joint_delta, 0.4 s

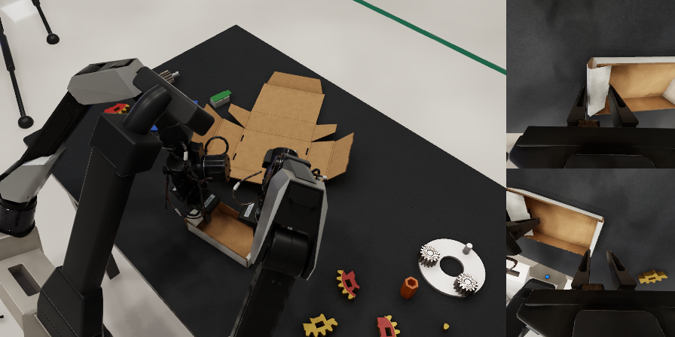R joints 36 102 -86 48 -8 9, 302 -122 74, -2 16 -99, 42 -89 -15, 30. L joints -56 109 -76 30 25 -58, 270 48 20, 15 -8 -99, 18 -98 11, 30. Camera -106 -516 964, 45 47 -76, 72 -69 0

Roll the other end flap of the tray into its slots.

R491504476527514480501 L500500500500500500470
